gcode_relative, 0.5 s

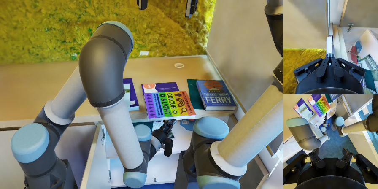R -99 -98 1063, 0 0 -100, -57 -82 0, 85. L 232 -235 432, 73 -68 0, 0 0 -100, 1. Camera -504 -18 1183, 79 -7 -61, -9 -100 0

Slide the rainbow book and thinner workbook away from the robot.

T2 G91 G1 X22.7 Y0.7 Z0.7 A0.0 B0.0 C0.0 S0.4
